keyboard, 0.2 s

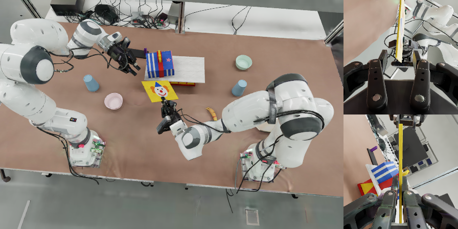R -29 911 488, -44 2 90, 43 -87 23, 4. L -176 857 630, 74 34 -58, 53 -83 19, 40. Camera 1190, 2 92 40, 100 -2 0

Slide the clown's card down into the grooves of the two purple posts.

R> x4 L> d6 f8 s5 k1 l1
